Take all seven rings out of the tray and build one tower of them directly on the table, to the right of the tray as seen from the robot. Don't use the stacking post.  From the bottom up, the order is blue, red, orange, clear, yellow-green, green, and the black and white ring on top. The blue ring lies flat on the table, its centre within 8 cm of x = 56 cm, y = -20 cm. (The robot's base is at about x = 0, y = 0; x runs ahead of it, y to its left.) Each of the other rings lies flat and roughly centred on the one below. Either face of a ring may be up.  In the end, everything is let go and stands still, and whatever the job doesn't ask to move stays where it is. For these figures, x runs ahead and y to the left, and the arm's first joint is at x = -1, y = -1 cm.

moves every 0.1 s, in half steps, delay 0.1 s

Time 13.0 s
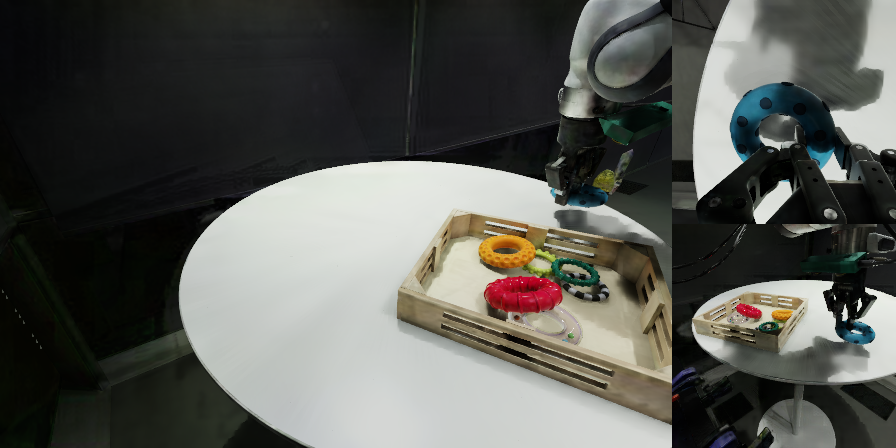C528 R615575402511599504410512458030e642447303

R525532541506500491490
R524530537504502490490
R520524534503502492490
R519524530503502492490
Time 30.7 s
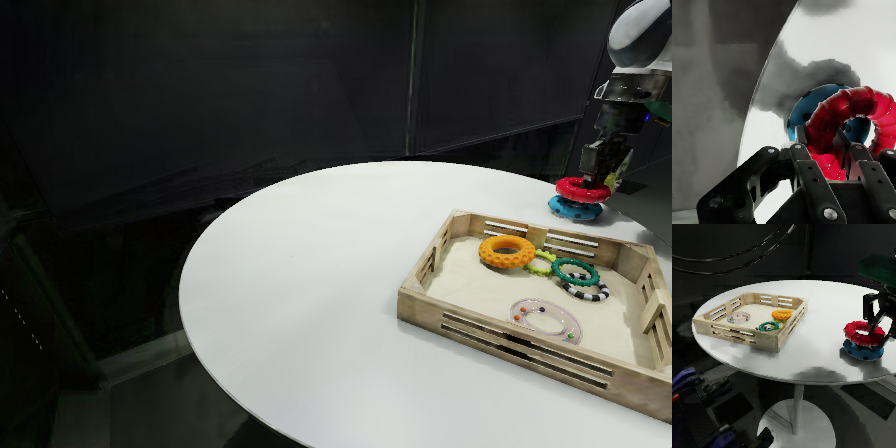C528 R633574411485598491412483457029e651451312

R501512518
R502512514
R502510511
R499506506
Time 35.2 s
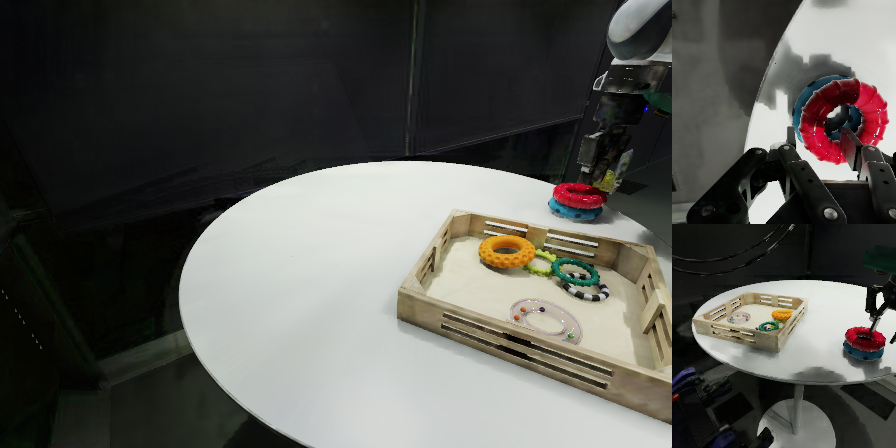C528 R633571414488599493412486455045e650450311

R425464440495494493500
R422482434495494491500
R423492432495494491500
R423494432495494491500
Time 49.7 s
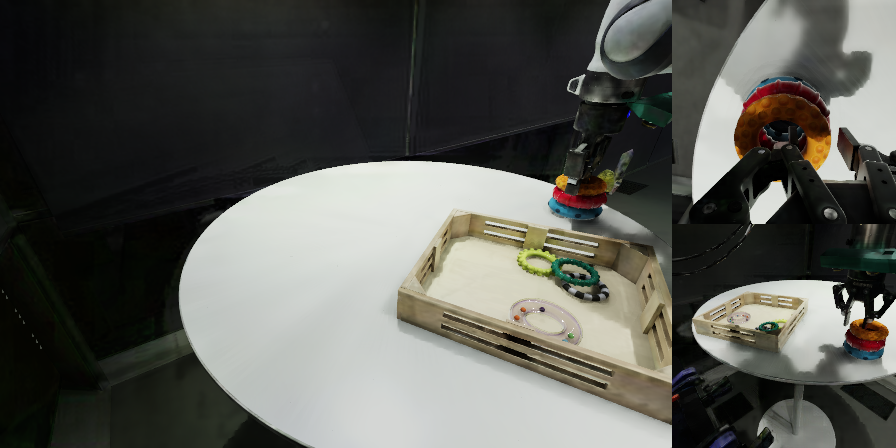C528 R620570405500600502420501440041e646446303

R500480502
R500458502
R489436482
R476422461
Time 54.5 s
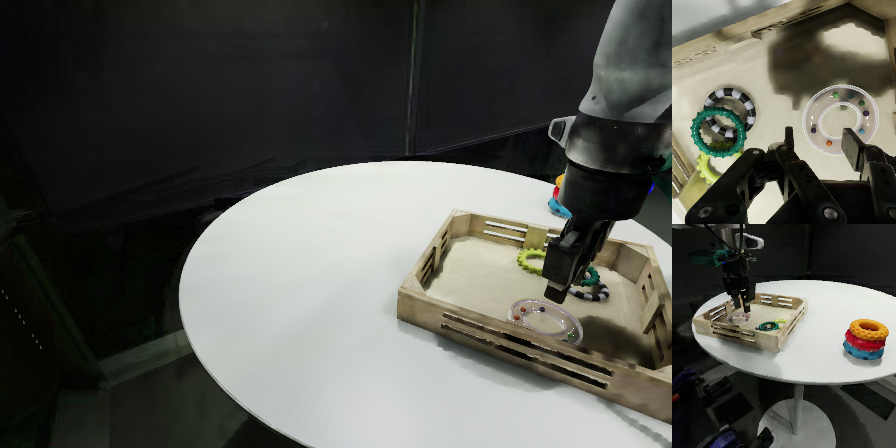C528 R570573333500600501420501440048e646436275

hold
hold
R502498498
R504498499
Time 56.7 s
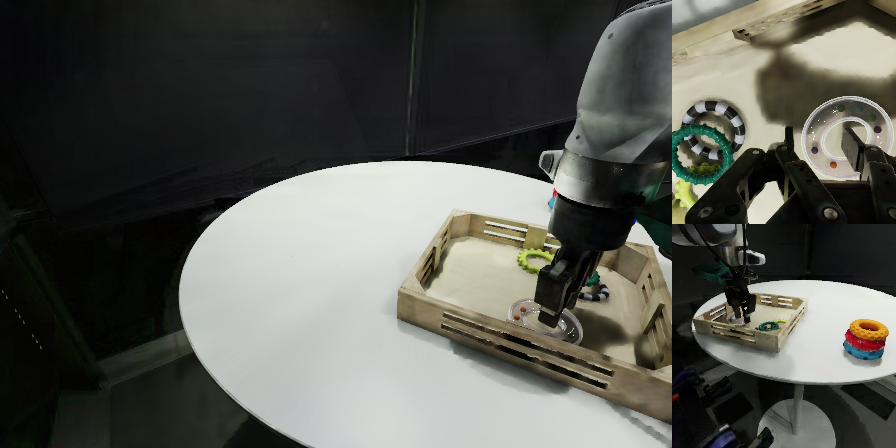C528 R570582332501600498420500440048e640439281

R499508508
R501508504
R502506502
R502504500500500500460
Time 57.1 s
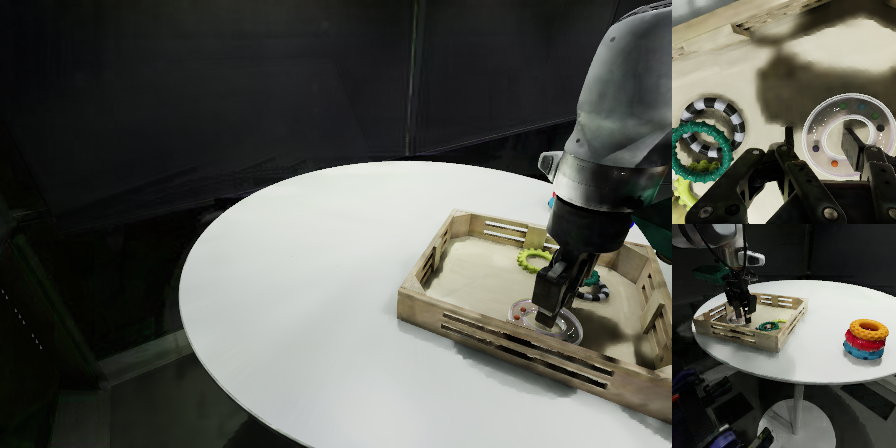C528 R569583333500600500420500440048e640439281

R502502502500500500460
R502500502500500500460
R502498502500500500464
R502498502500500500473
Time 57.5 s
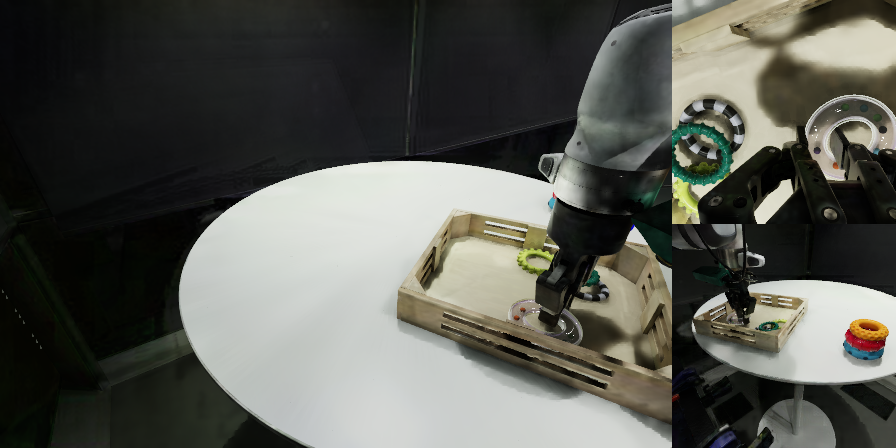C528 R570584333500600501420500440025e639439281

R502498500500500500478
R502498500500500500478
R500498500500498500478
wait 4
R500476500
R500454500
R519438522
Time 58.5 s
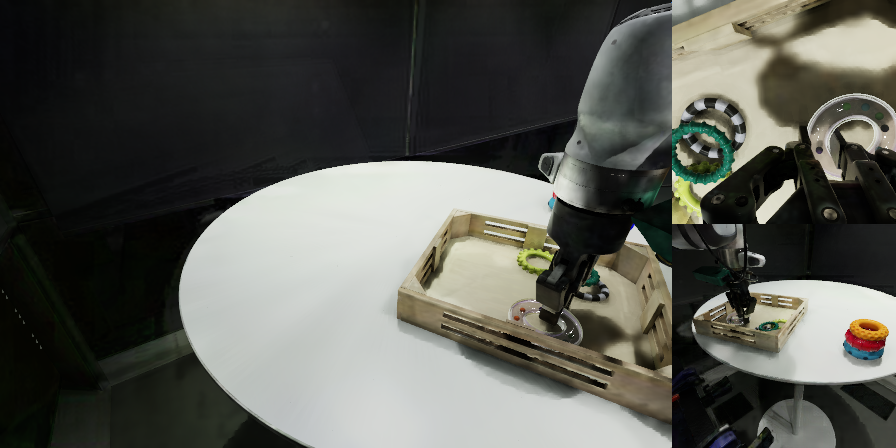C528 R570583333500600501420501440023e640439281

R537426543
R552434560
R559446567
R559460567
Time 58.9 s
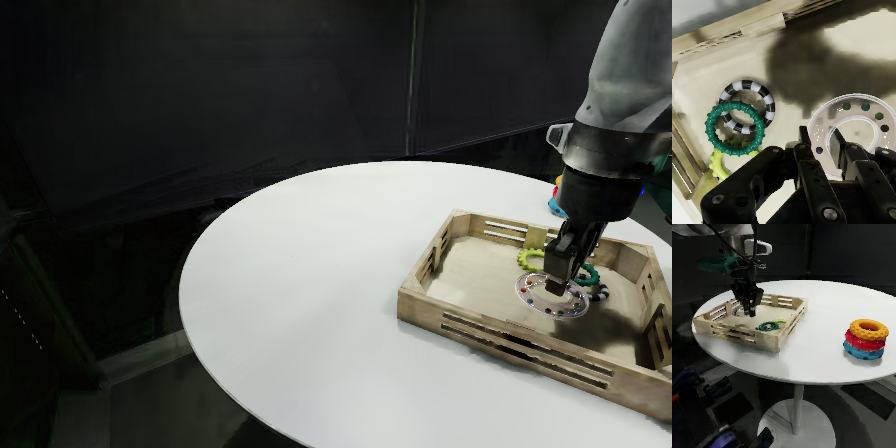C528 R574575340500600503421502439023e645437278

R543472546494502499490
R539476545494502501490
R540476550494502501490
R546474559494500501490
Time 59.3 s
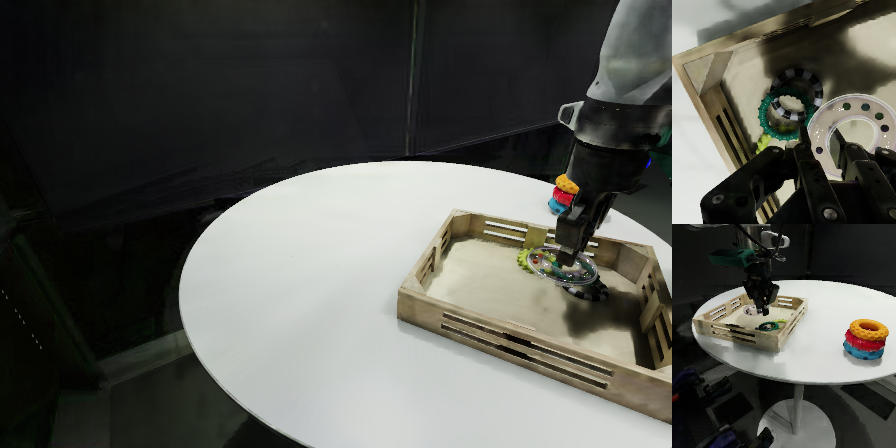C528 R582572349500600503421502439023e648437277

R536476549
R538476551494502501490
R537476553494502501490
R544476561494500501490
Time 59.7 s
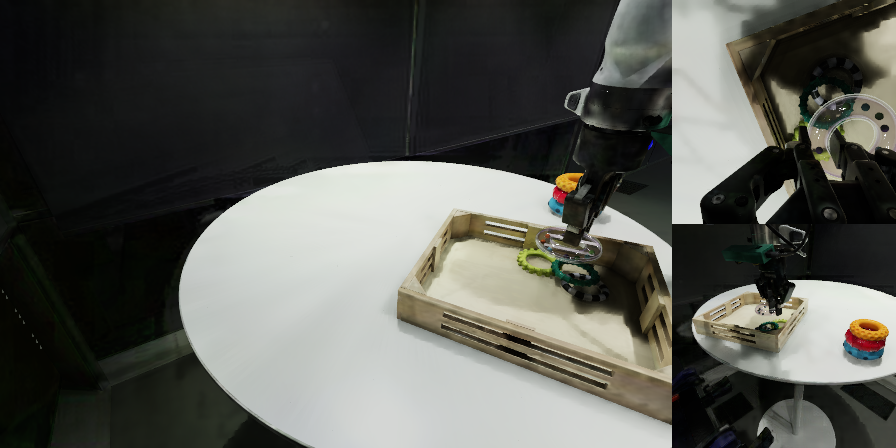C528 R590569359500600503421502439023e649437279

R534482549494500501490
R535484553494500501490
R535484557494500501490
R541484568494500501490
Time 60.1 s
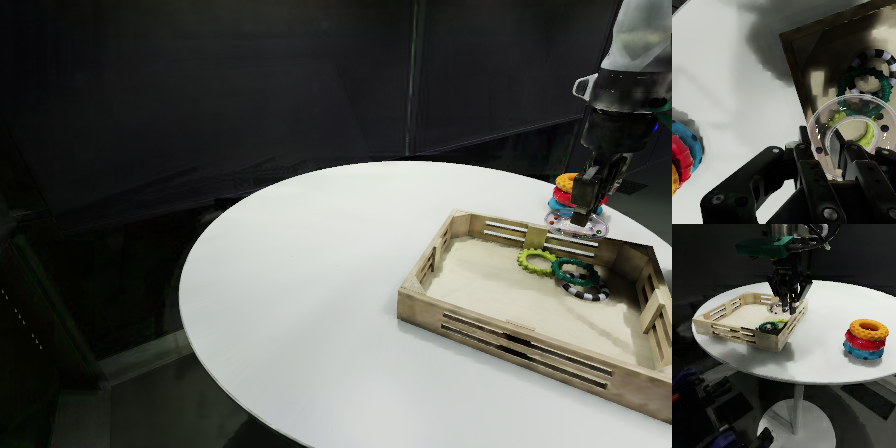C528 R597566368500600503421502439023e651437280

R531488556492502501490
R532490559492502501490
R532490560492500501490
R538490570493500503490
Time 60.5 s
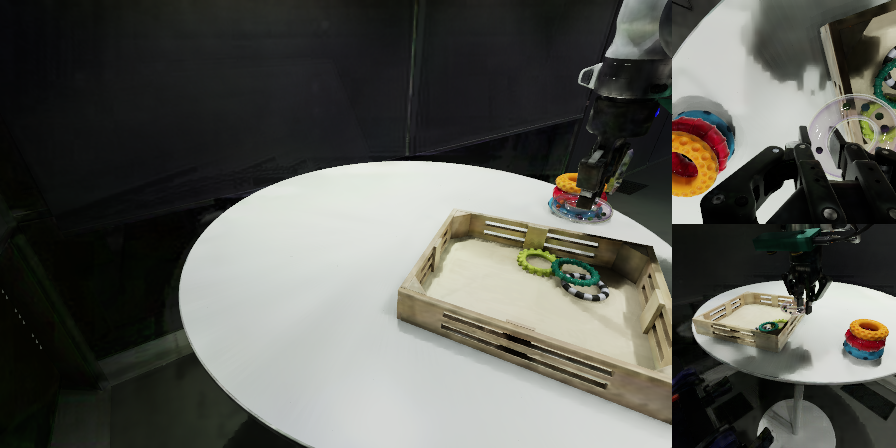C528 R605564377501600503420503439023e651437283

R528492558493500503490
R530492560493500503490
R532492562491500503490
R536490571491500503490
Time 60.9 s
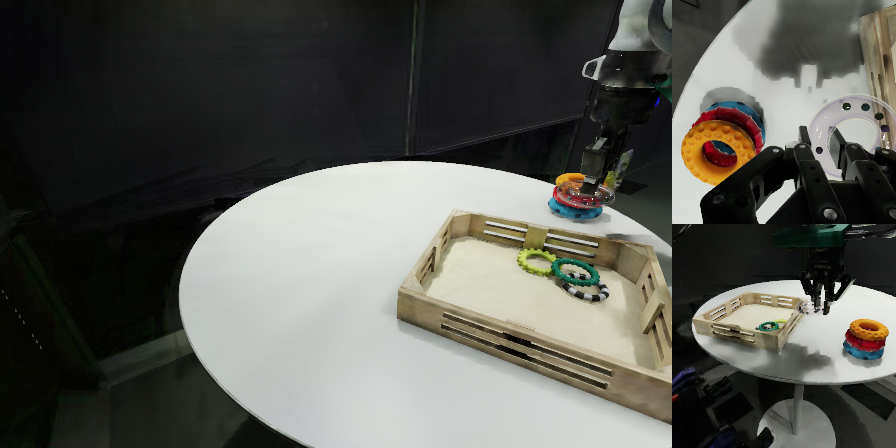C528 R612562386501600503421503439023e651438286

R528492560493500503490
R530494562493500503490
R531494564493500503490
R536492573493500503490
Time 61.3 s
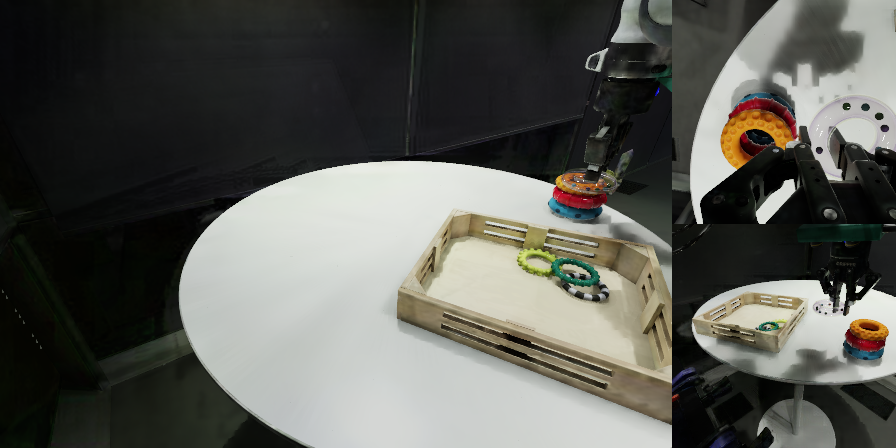C528 R618560394501600503421503439023e650440290

R526494561493502503490
R527498564493500503490
R526500561493500503490
R524502561493500503490
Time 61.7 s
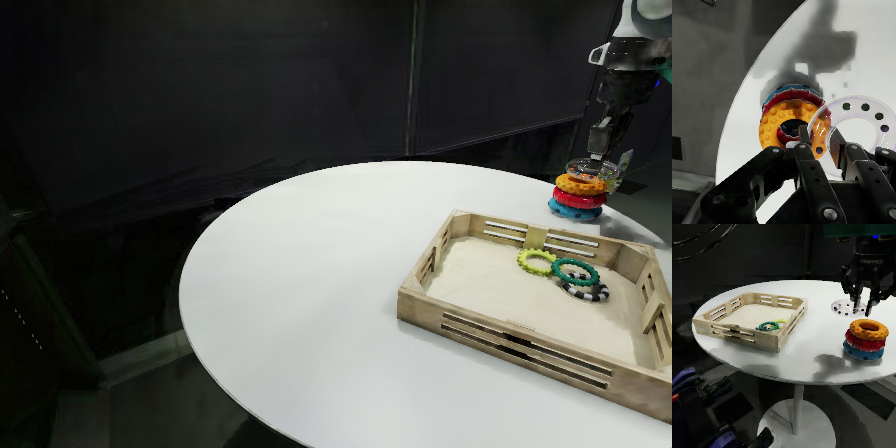C528 R626558404501600503420503440023e650442296

R519502552493500503490
R511512543493500505490
R504520533493500505490
R499524526493500505490
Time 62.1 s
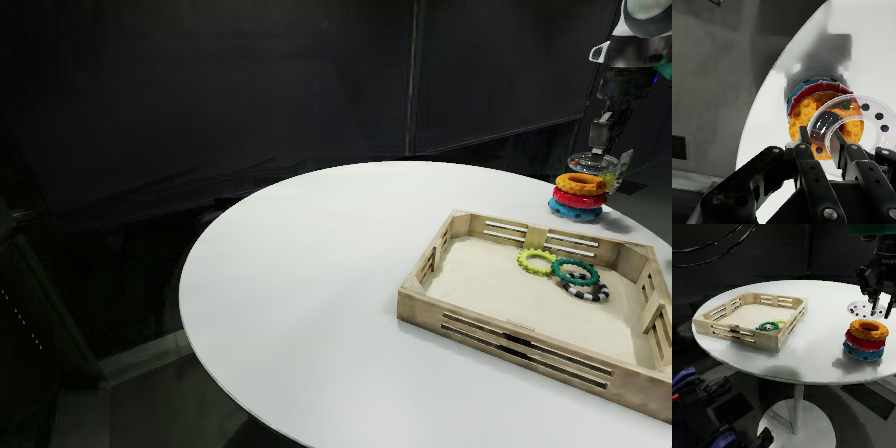C528 R631558411502600503420503440023e650444300

R496524522493500505490
R495522519495500505490
R491520515495500505490
R488522512495500505490
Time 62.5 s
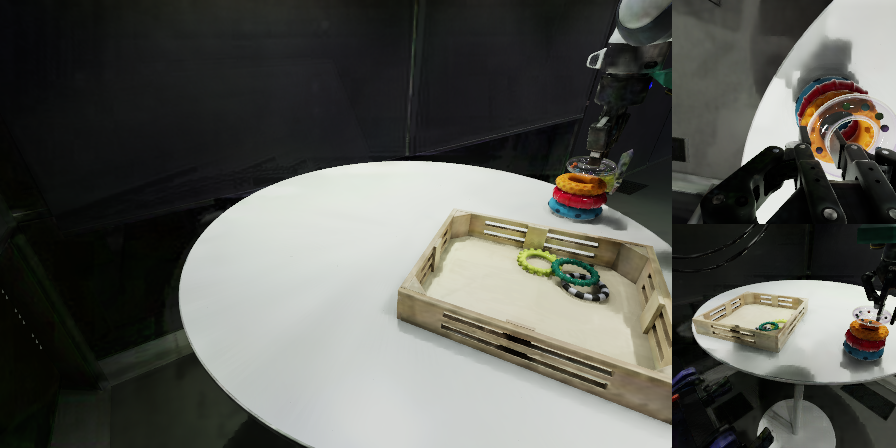C528 R633561413502600502420502440023e649446304

R486522510
R486522508
R486516508
R486512510
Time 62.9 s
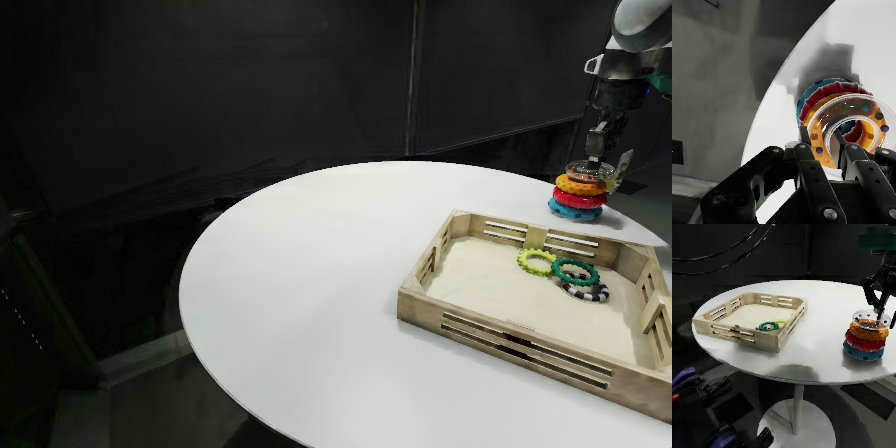C528 R633563413502600500420502439023e649447305

R486508510
R486506510
R486506510
R486506510
R488506510
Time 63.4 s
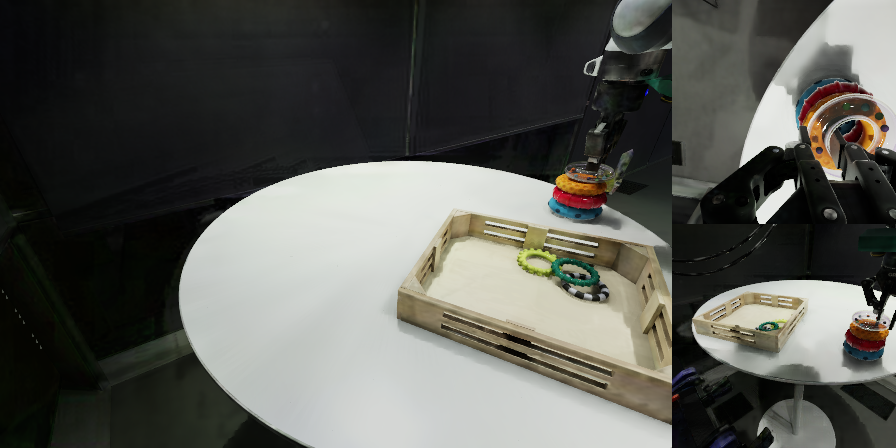C528 R633564414501600500420501440023e649447306

R491504506
R493504503
R496500499
R496498497
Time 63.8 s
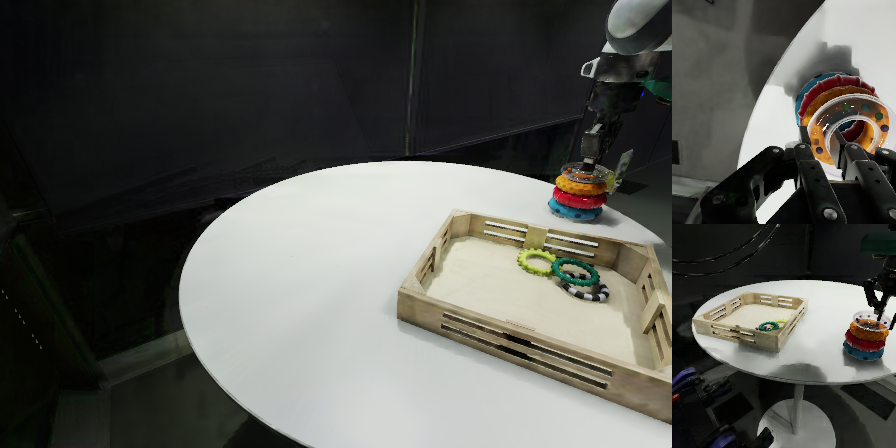C528 R632565415500600500420500440023e648448307

R498498498
R499498496
R501498496
R501498496
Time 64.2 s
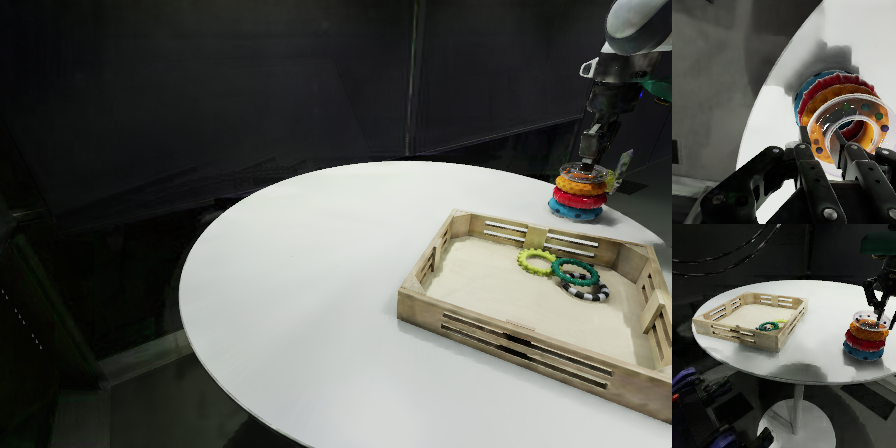C528 R632565415500600500420499440023e648448307

R501498496
R501498496
R501498496
R501498496
R501498496500500498516
R501498496500500498516
R501498496500500498516
R501498496500500498509
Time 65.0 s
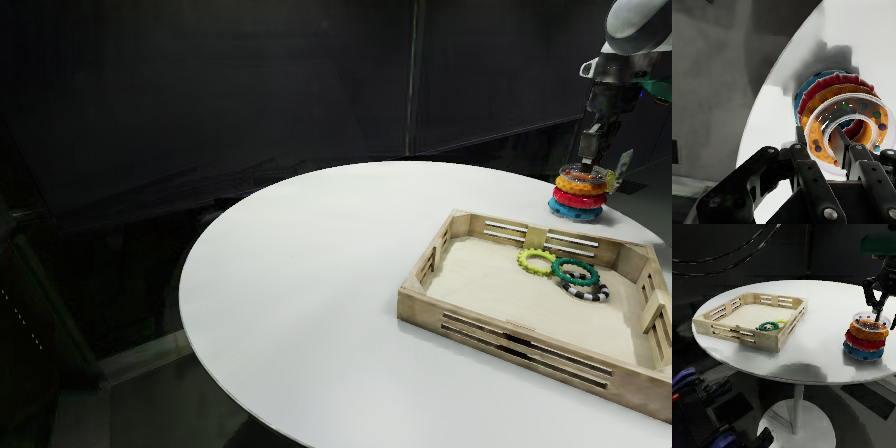C528 R632565415499600500420499439034e648448307

R501498496
R503498496
R503498496
R503498496
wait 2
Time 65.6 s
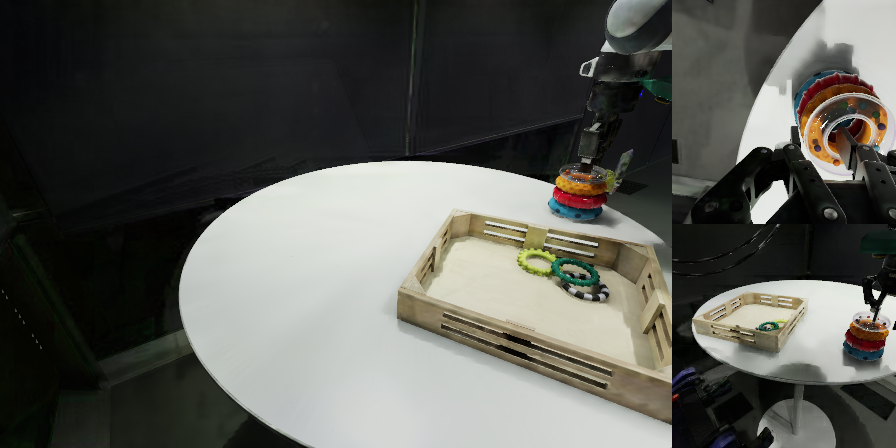C528 R632564415500600500421500439038e648448307

hold
hold
R498480498
R498458500
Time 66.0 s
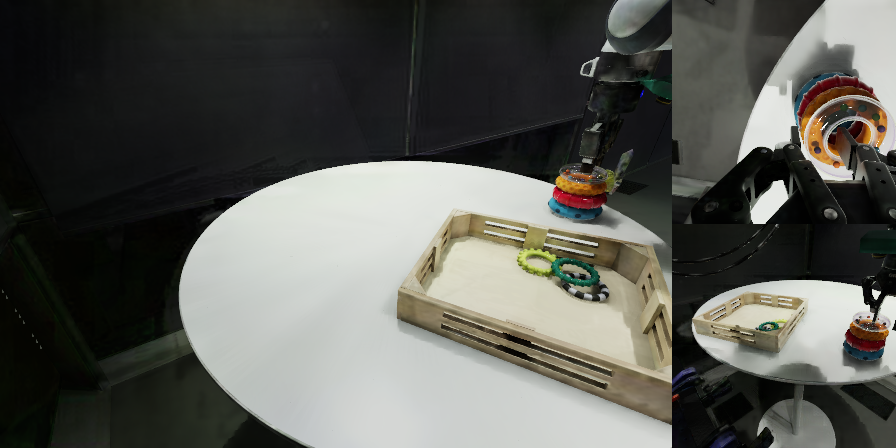C528 R632564415500600500421500439038e648448307

R484438485
R470424474
R451442457500500500494
R439464443500500502494
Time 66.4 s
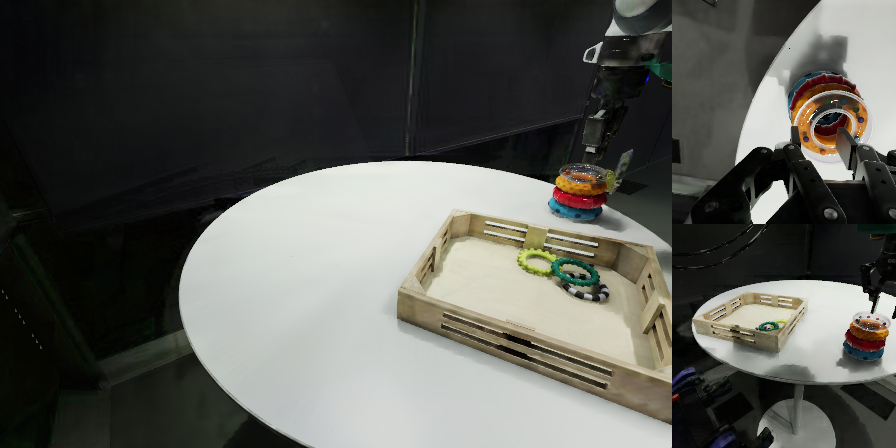C528 R630556412500600500420500440038e649445302

R433488429
R434504425
R436510428
R435510432
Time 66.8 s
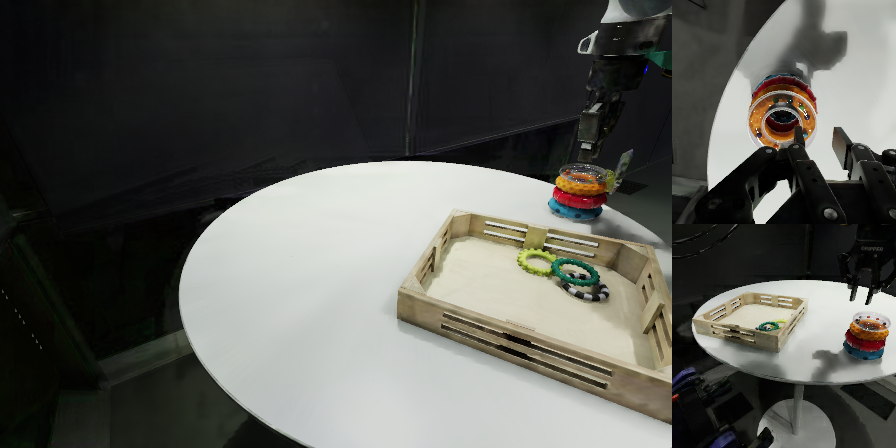C528 R619553402500600498420499439032e649442296

R455508456
R455510457506500501500
R451512457506500501500
R442516449506502501500
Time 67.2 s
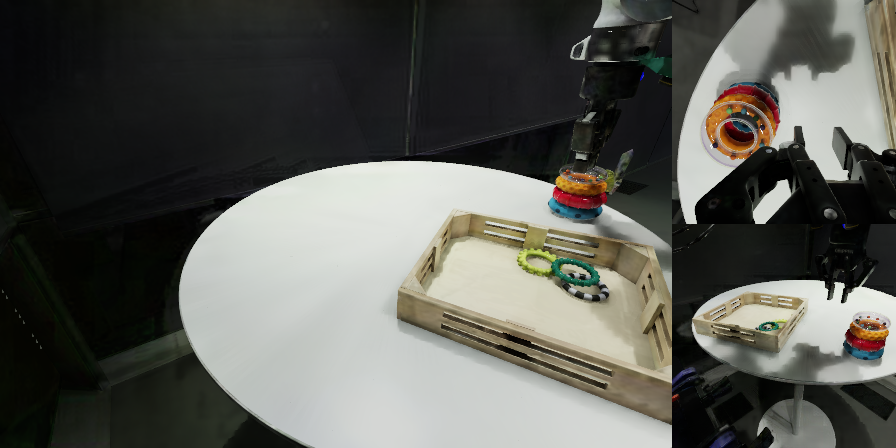C528 R611555393501600497421499439032e649440291

R452512463506500501500
R450514461506500503500
R448514458506500503500
R440518451506502503500
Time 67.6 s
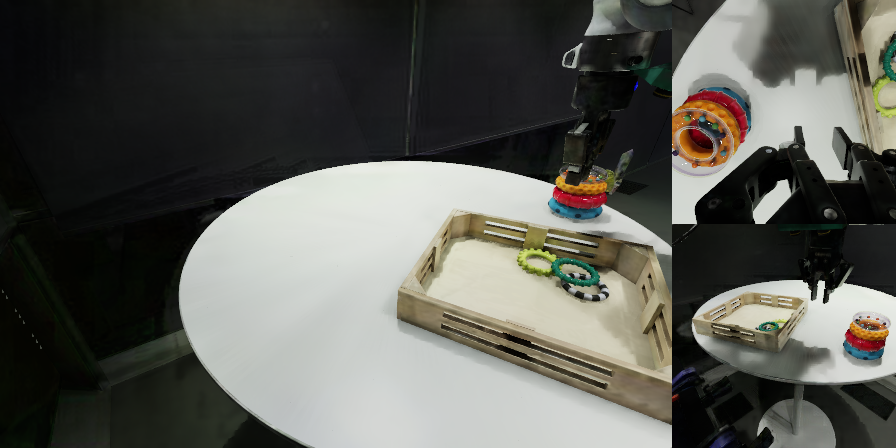C528 R603557385501600498421500439032e648439288

R453514465506502503500
R450516463506500503500
R448518460506500503500
R439522453506500503500
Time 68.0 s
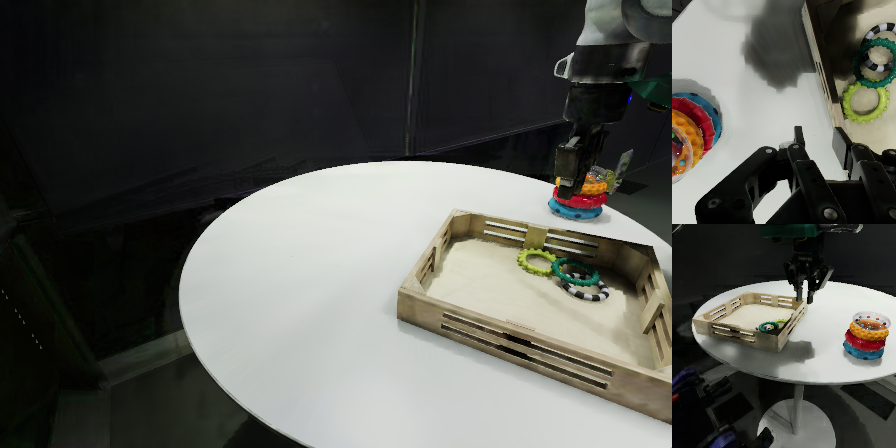C528 R596560377501600498421500439032e648438285

R451518465506500503500
R450520463
R449522465506502503500
R448524462
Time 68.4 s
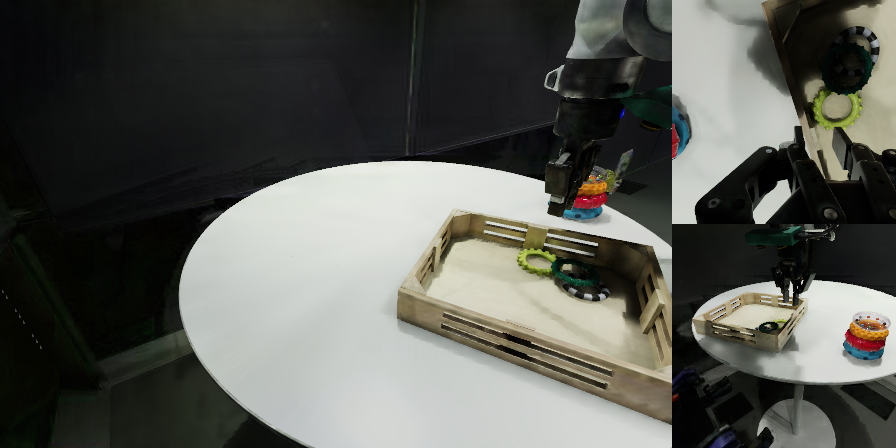C528 R589563370502600498421500439032e647438284

R456520472
R461520479
R466520486
R469522491
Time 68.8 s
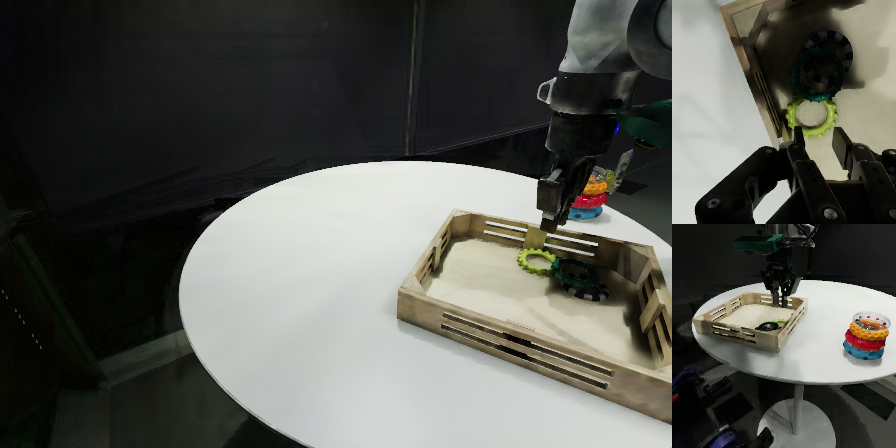C528 R583566363502600499421501439032e645438283

R469522492
R472522497
R473522501
R477524506
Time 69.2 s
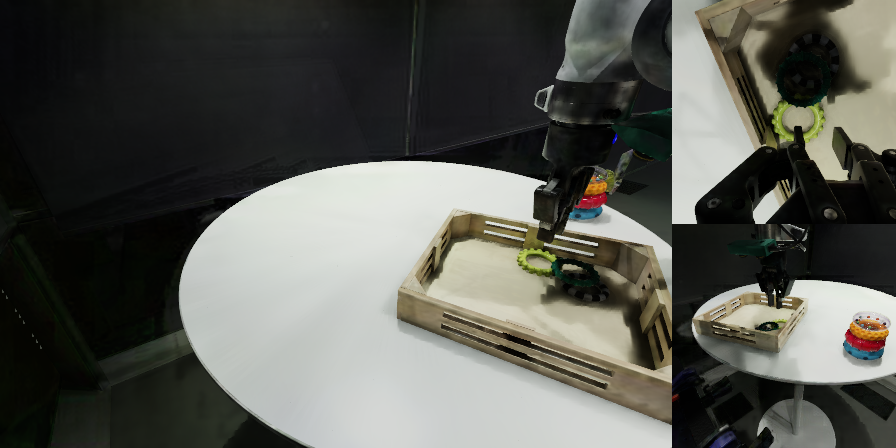C528 R580568359502600500420501439032e644438283

R478524508
R478526508
R478524508
R480520511
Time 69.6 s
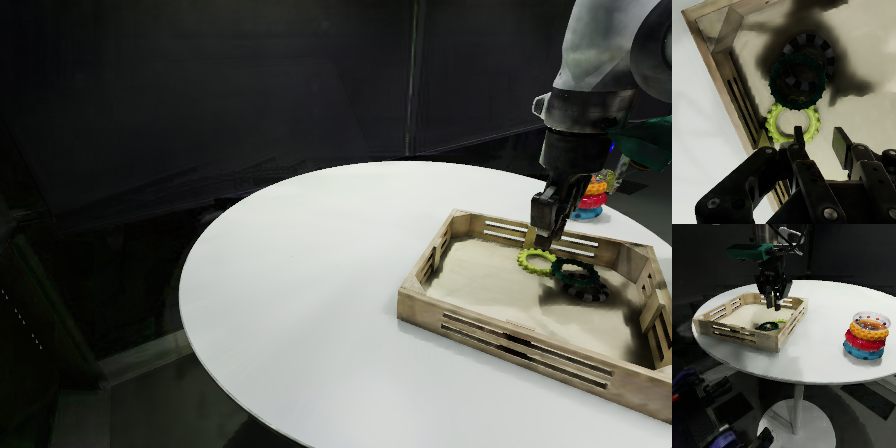C528 R579571358502600500420501439032e643439284

R484516511
R485512514
R485510514
R485508514
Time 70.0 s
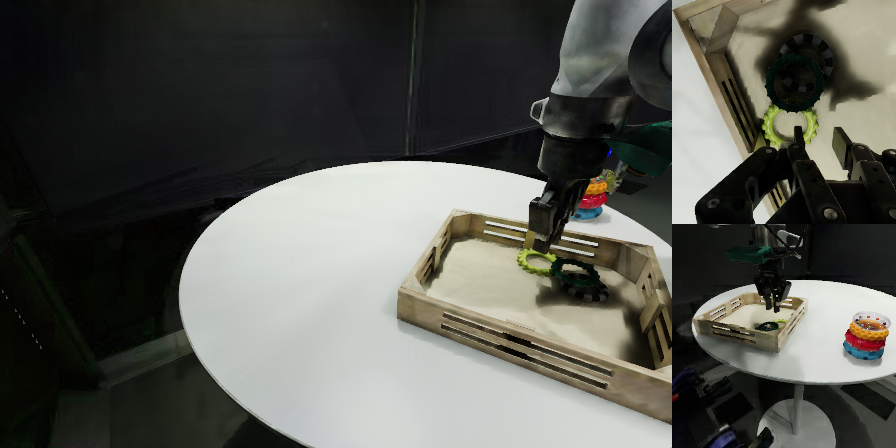C528 R578572357502600500420501439032e643439284

R485508514
R488508512
R490506510
R492502509
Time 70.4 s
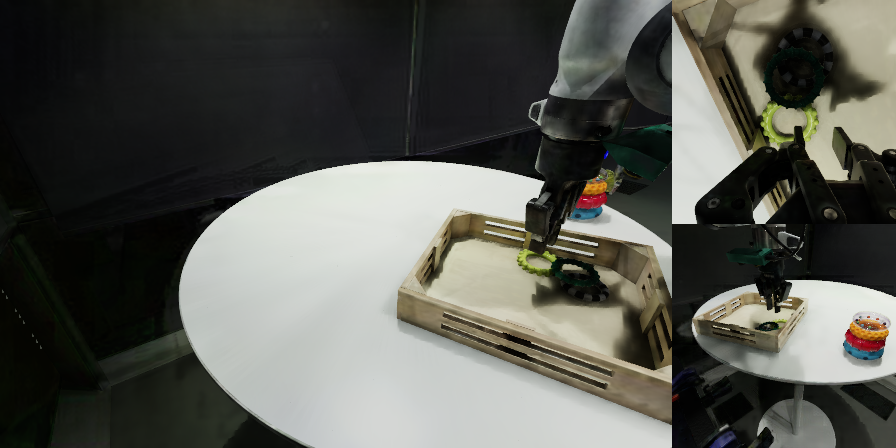C528 R577573358501600501420501440032e642439285

R495500507
R497498506
hold
hold
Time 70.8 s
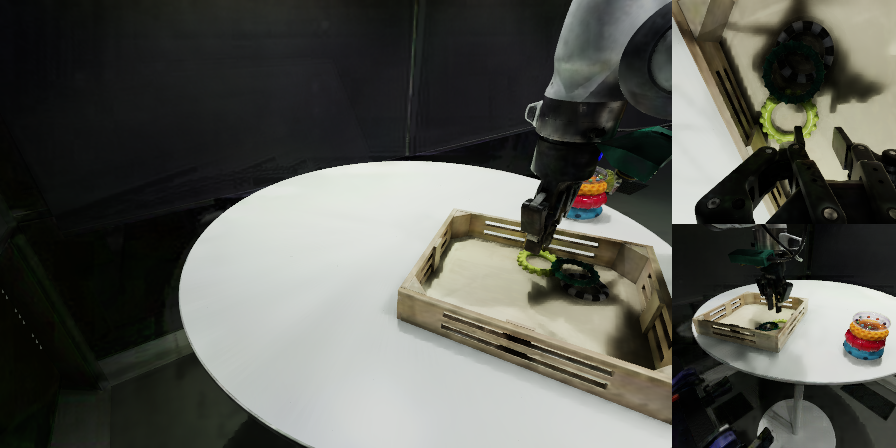C528 R576573359500600501420501440032e642440286

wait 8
R503514496
R501528494
R501540494
R501546496
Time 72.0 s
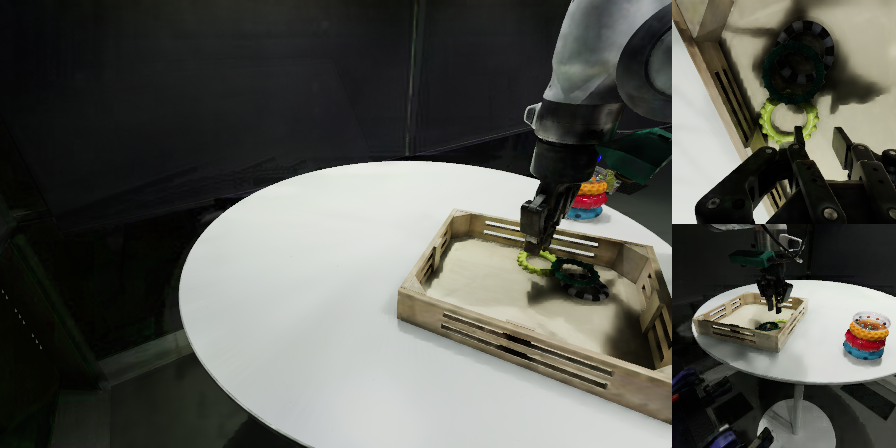C528 R576574359501600500420501440032e641440287

R498544500
R498540502
R497532504
R499526504
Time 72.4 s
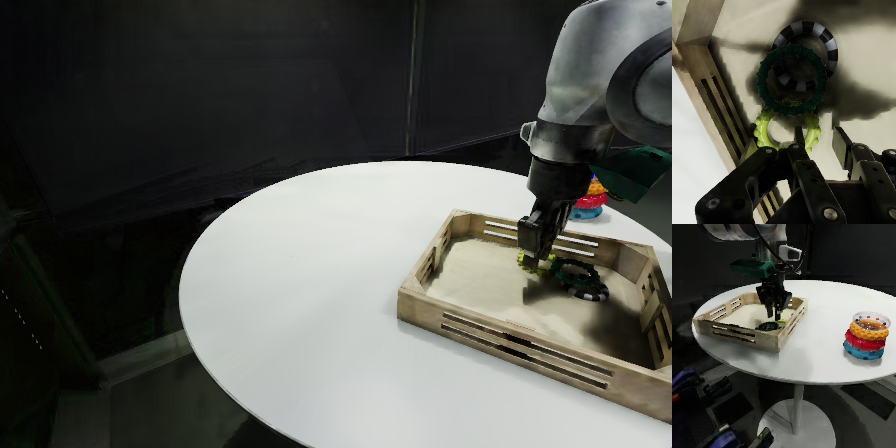C528 R576580358501600499420500440032e639441290

R499520504
R501516504
R501510504
R501506504
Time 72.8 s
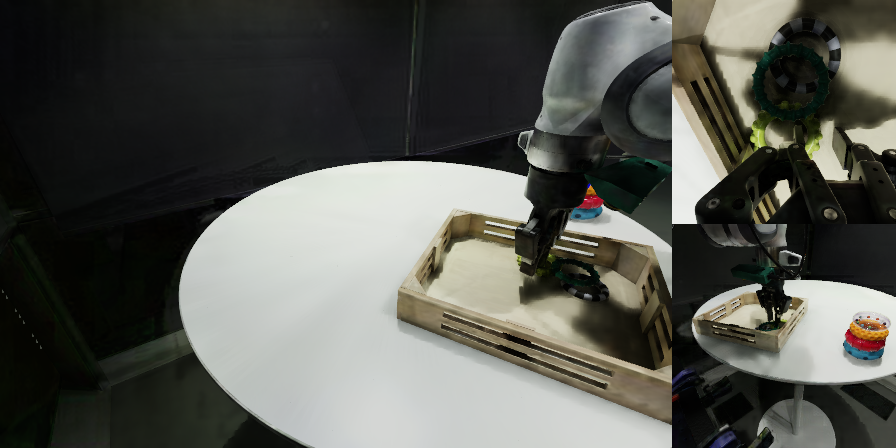C528 R576583358501600499420500440032e637442291

R501504504
R501502504
R504502503
R504502501
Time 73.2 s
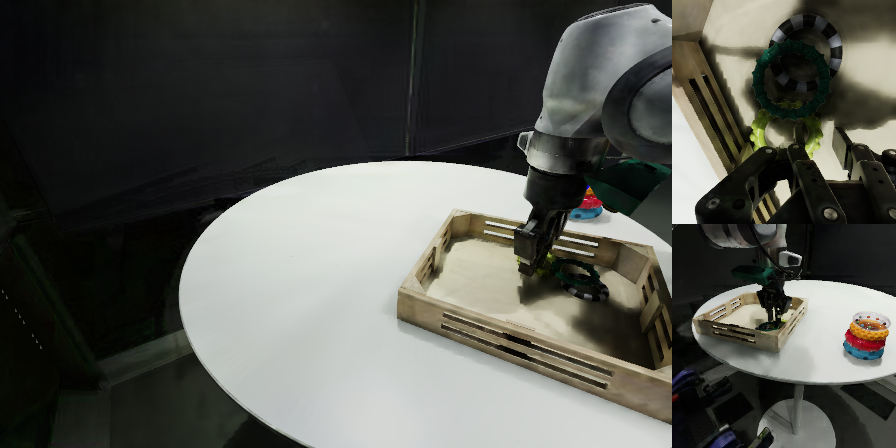C528 R576583359501600500420500440032e637443291

R502502500500500502469
R502500500500500502469
R500498500498500502471
R500498500498500500480
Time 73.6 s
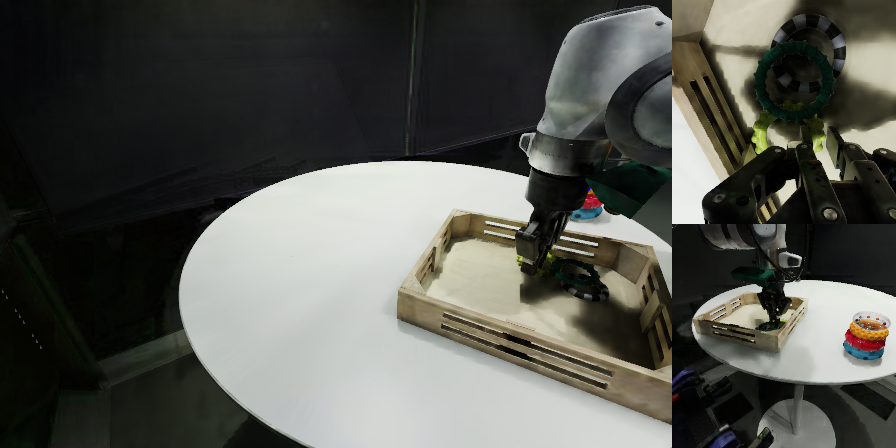C528 R576584359500600501420501440017e637443291

R500498498498500500487
R500498498498500500487
R500498498498500500487
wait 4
R487496502
R475494506
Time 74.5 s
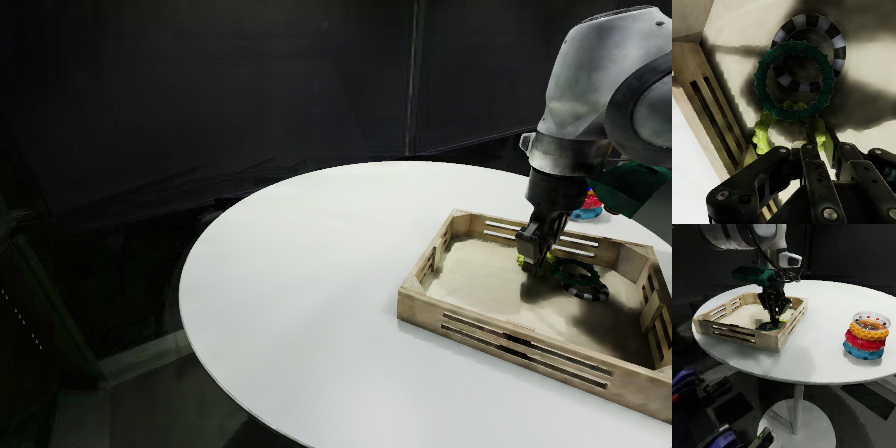C528 R576584359500600501420500440014e637443291

R457476513
R442462518
R438430519
R442404520
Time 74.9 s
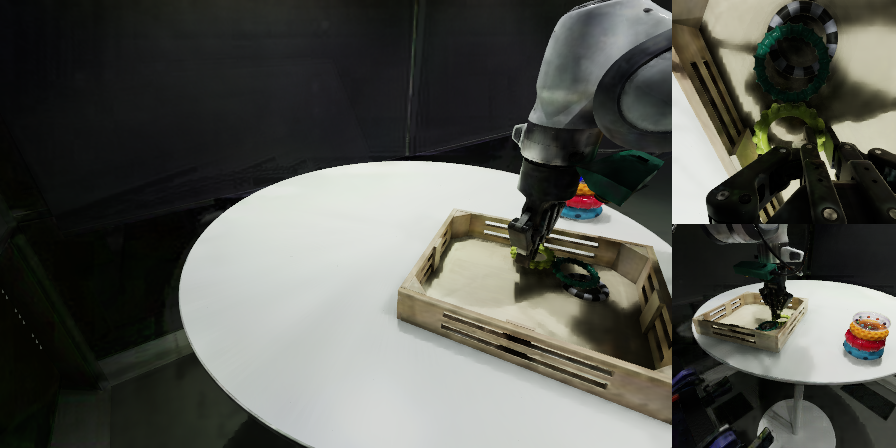C528 R573580361500600500420500440014e637442291

R453376522
R467356525
R503362541
R535374557
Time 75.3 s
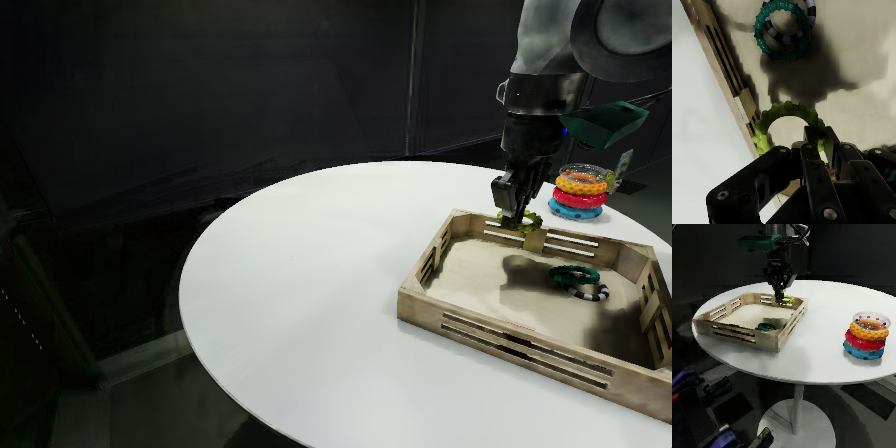C528 R567563366500600500420500440014e639441288

R562416564
R577452568
R580478563
R554494542
